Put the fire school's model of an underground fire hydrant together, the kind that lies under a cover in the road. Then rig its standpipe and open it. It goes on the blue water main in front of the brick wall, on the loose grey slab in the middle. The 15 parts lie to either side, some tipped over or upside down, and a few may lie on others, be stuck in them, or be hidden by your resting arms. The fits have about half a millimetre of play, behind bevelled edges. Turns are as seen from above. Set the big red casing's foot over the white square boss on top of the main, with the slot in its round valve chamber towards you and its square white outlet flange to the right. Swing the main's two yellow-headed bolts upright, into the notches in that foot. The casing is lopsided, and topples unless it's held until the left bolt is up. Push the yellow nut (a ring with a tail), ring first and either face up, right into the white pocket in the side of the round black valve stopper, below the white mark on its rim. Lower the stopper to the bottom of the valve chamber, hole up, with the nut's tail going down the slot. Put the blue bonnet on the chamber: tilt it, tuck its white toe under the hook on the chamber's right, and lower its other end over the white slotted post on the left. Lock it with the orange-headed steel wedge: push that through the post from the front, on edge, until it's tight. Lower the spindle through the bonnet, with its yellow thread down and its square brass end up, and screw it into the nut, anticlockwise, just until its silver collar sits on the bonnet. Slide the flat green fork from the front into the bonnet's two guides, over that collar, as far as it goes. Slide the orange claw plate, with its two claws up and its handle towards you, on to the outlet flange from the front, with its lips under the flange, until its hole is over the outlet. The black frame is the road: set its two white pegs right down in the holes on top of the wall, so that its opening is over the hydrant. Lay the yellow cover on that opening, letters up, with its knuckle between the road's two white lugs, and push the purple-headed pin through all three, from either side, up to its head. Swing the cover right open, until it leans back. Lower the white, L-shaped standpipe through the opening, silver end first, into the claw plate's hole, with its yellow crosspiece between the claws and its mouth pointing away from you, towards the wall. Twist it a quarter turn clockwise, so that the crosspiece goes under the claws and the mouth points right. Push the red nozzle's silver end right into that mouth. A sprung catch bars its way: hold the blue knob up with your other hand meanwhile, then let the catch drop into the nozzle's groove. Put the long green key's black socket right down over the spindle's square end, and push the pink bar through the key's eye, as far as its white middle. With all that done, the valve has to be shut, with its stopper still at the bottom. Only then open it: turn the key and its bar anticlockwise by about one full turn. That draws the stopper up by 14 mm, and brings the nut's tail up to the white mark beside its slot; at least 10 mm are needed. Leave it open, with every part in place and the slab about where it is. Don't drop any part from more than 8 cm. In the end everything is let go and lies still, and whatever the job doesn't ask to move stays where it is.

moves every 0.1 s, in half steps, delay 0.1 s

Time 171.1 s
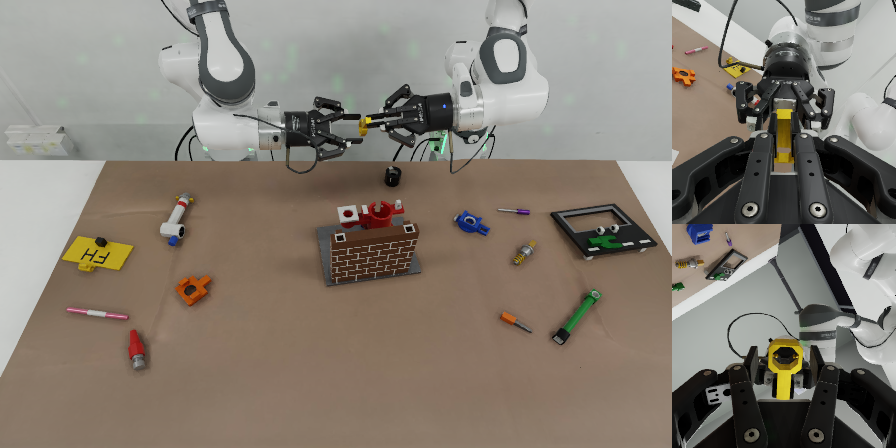C552 R519641431598511514493449586053e418573518 L520632425401517501491444582014e621574530

R453518499498498501500 L556506509
R463550514497496505500 L573506518
R505584535474474518500 L591522548487504490490
R541608549452454530500 L602536577478506482490
R562608543439436533513 L581554615453510463490
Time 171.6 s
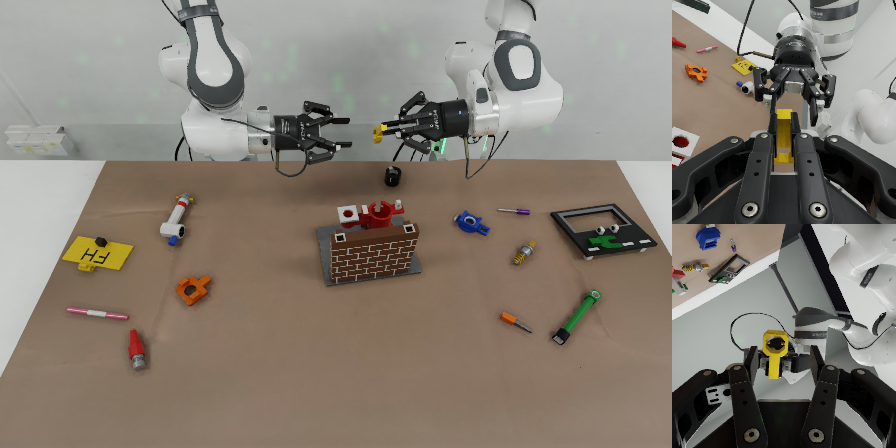C552 R514646432597516519490455589053e417573516 L530636424402518499489446584014e622575533

R575600527434426532513 L557566643435514450490
R575590514433418528512 L530570647422518437490
R573586506436412522500 L516570643417520431490
R569584504441408516500 L512566628416526426490
R568582502447404514500 L512566615418530425490
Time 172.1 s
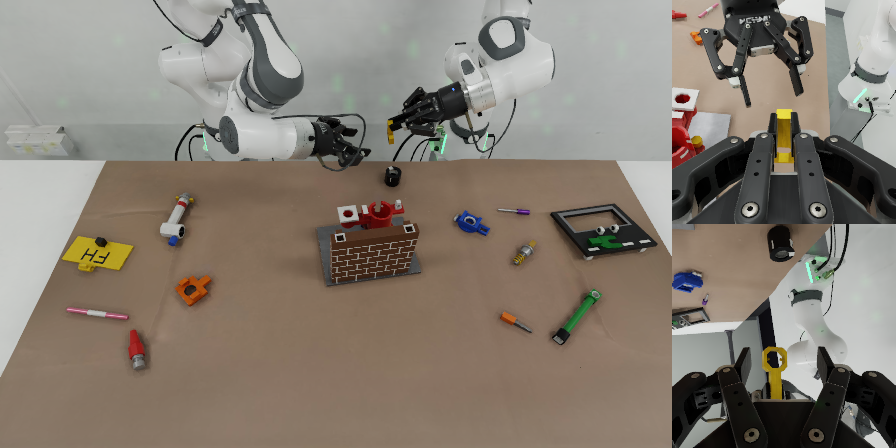C552 R522661441573549548452487587066e422575503 L536649445412548497490486599014e625584556

R569580504455398508500 L511564604422538424490
R569576507462394507500 L507562596426542423490
R570576508472392504500 L505560590432550424490
R571578505478390502500 L503558587436554423490e519586572
R572580507490392500500 L501560586445558421490e513564551
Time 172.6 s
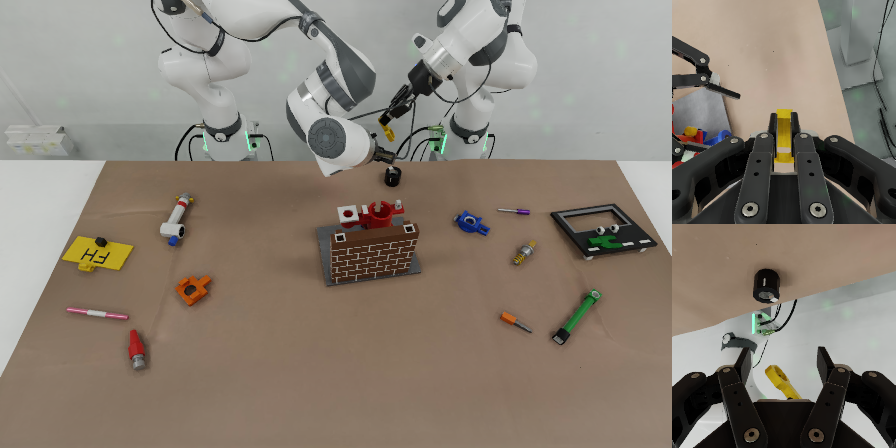C552 R531673445529571565408501540066e433585482 L534663464442581489523529593014e626600577

R573582506497396500500 L500560584451562419490
R573580506503408500500 L498562588461564419490
R572580504507418499500 L494564589468568418490
R569578504508434501500 L494582589478570418490
R566576506510444500500 L491602589485570417490
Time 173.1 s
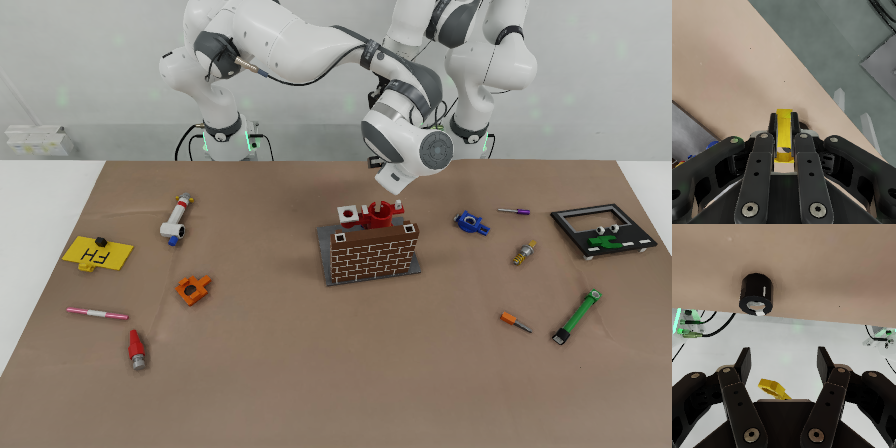C552 R540685449484573567402499478066e454608467 L533677481482596481571527565014e626606582

R562584514507464499500 L499614554493552434490
R558594525505478496500 L508616519500536452490
R538584526502490496500 L514596479503520472490
R515564526500494497500 L518578452503510485490
R503544520499496496500 L520560448501506492490
